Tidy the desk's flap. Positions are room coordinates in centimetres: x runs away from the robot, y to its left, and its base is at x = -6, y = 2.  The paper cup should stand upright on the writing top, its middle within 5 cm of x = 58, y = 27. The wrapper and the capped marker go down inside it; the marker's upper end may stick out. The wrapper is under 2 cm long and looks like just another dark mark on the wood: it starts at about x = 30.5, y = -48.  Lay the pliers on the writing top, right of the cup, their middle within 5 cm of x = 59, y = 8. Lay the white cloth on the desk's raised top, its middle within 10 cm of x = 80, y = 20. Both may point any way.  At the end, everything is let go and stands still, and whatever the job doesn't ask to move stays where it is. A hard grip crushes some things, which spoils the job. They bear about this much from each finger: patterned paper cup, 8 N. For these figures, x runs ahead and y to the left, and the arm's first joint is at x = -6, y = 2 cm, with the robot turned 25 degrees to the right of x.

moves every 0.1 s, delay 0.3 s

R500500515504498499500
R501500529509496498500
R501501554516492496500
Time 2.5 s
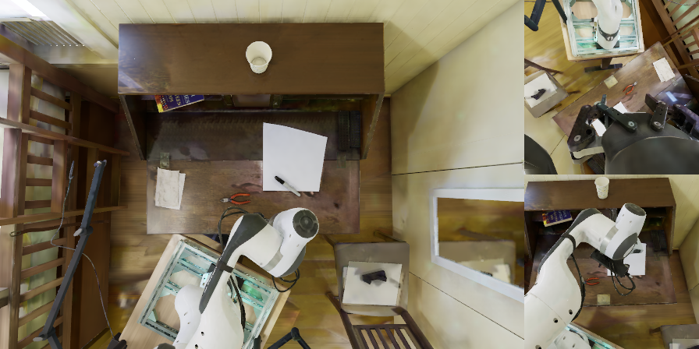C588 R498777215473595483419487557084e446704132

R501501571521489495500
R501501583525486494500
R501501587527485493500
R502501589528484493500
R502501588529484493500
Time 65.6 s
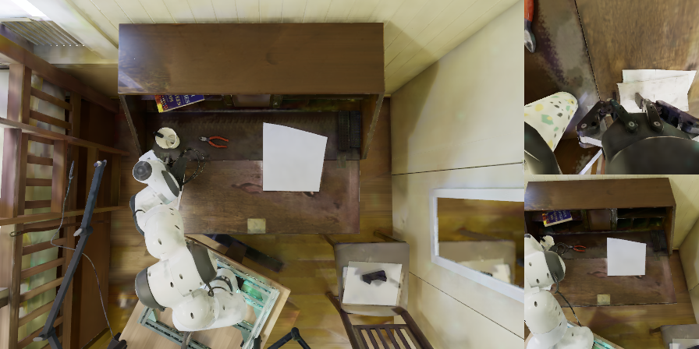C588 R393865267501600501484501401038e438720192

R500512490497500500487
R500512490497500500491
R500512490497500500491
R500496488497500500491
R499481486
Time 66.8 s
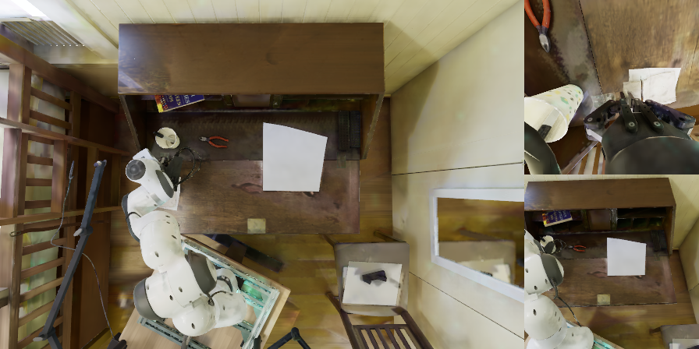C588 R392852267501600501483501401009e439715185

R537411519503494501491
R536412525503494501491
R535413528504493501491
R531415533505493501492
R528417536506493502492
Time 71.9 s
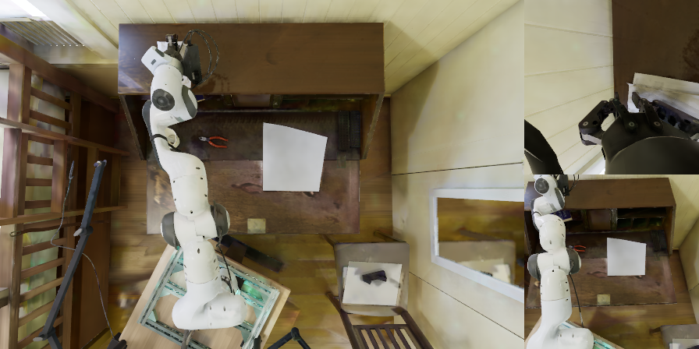C588 R416793387494561579498579439033e442762222

R500497499
R500498499
hold
hold
hold
hold
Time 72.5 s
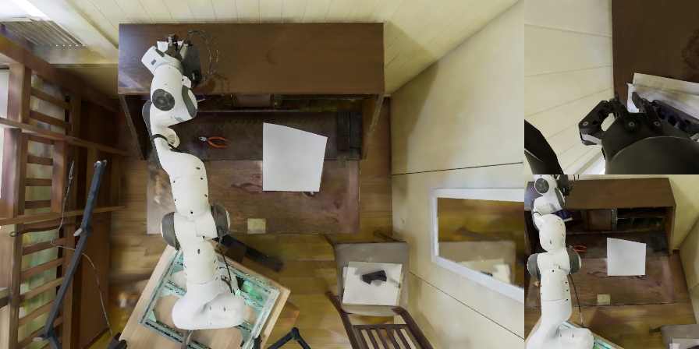C588 R416793387494561579498579439033e442762222

R501489493
R502478484
R503468474
R504462466
R505459456498502500508
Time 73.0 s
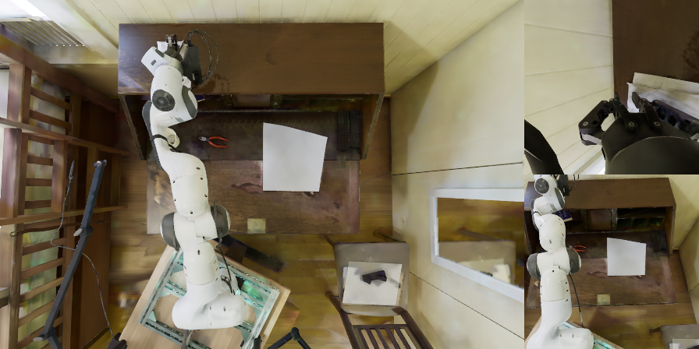C588 R416791386493560580498580440033e443757220

R506458448498502500508
R507457438498503500519
R508455431498503500513
R508461434497503500517
R509467440497503500508
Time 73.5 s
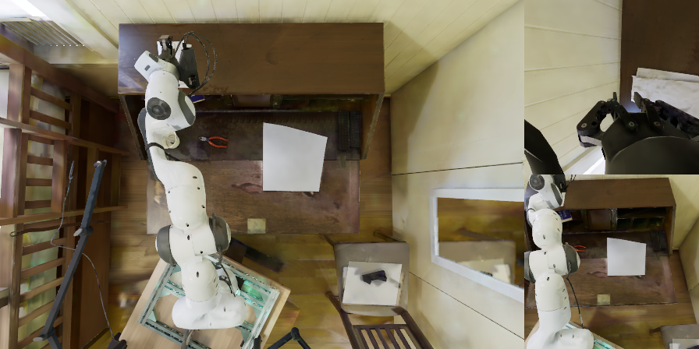C588 R416776376492559580500581441042e445740211

R508481458498503501507
R506493474498503501500
R505501488499503502500
R503503497499502502500
R503501502500502502500
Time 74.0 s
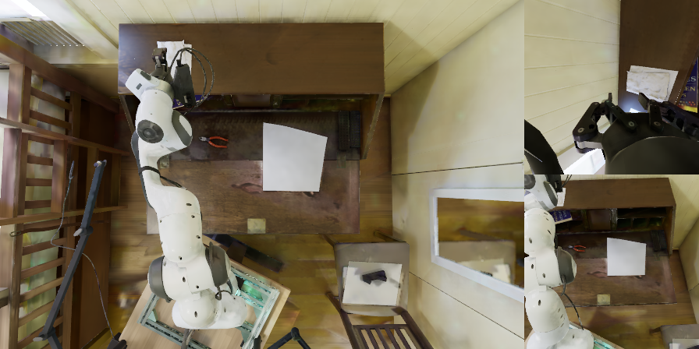C588 R417761357494560580501580440060e447721195

R503498504501502502500
R502496504501502502500
R500496504
R499497503
R499497503
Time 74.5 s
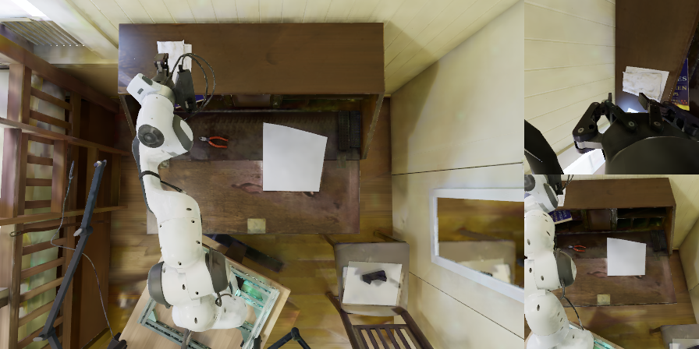C588 R418763355494561579499579438061e447719192

R500498503
R500498503
R500499503
R500500503
R500502502
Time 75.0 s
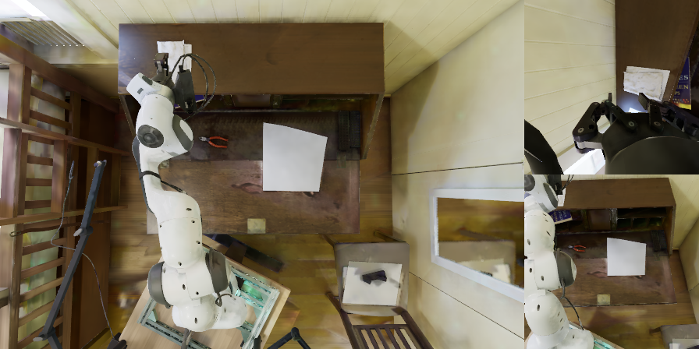C588 R418762355494561579498579439061e447719192

R500502502
R500503502
R500502502
hold
hold
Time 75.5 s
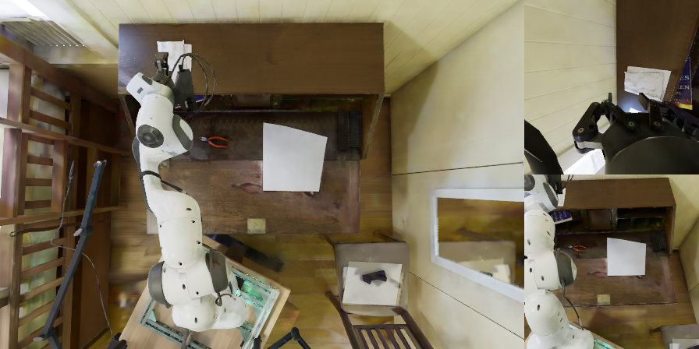C588 R418762355494561579498579439061e447719192

hold
hold
hold
hold
hold
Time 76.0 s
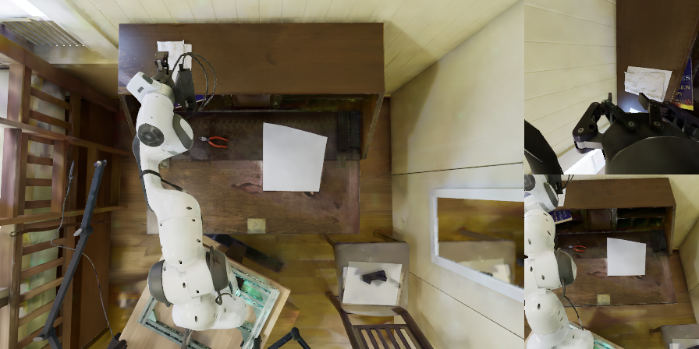C588 R418762356494561579498579439061e447720192

hold
hold
hold
hold
hold
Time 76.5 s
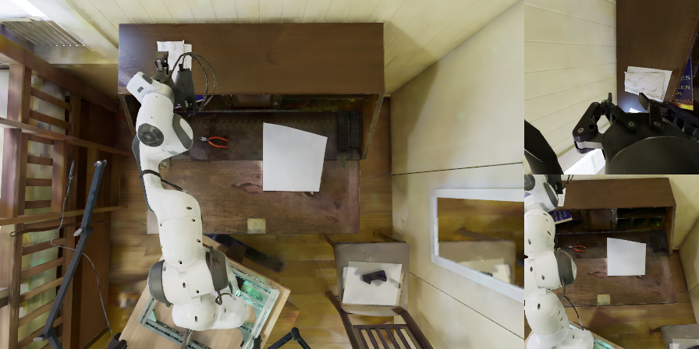C588 R418762356494561579498579439061e447720192

hold
hold
hold
hold
hold
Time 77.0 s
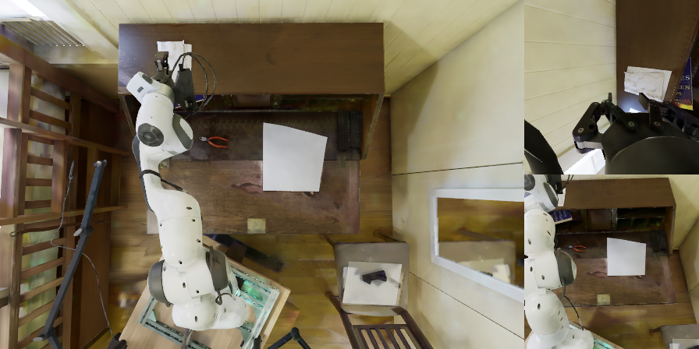C588 R418762356494561579498579439061e447720192

done
